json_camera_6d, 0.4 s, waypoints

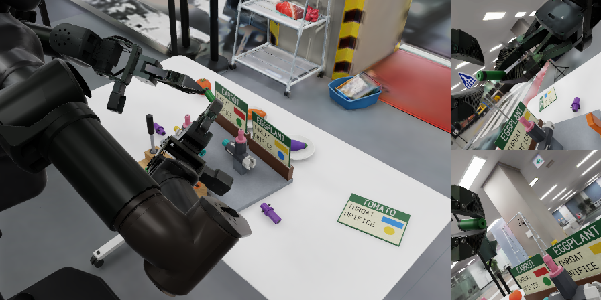R -25 -112 1106, 35 -65 67, -53 45 72, 18. L -61 -151 1114, 94 34 -11, 9 9 99, 35. Camera 890, 1 -77 -64
{"right": {"position": [-0.025, -0.112, 1.106], "rotation": [0.770, 0.610, 0.187, -0.532, 0.452, 0.716], "gripper": 0.018}, "left": {"position": [-0.061, -0.151, 1.114], "rotation": [-0.343, 0.938, -0.053, 0.087, 0.088, 0.992], "gripper": 0.035}}

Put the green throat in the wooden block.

{"right": {"position": [-0.025, -0.112, 1.106], "rotation": [0.771, 0.610, 0.185, -0.531, 0.454, 0.715], "gripper": 0.000}, "left": {"position": [-0.050, -0.145, 1.113], "rotation": [-0.344, 0.938, -0.052, 0.087, 0.087, 0.992], "gripper": 0.036}}
